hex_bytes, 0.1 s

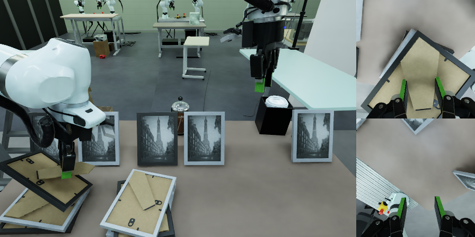R 236 231 525, 10 99 -14, 66 4 75, 51. L -317 430 406, -25 95 -16, 50 -1 -87, 49. Camera 565, 0 54 84, 100 0 0

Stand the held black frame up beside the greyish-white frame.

82D76C7BA7F985F6A469A8C585A7237847986BDE7C
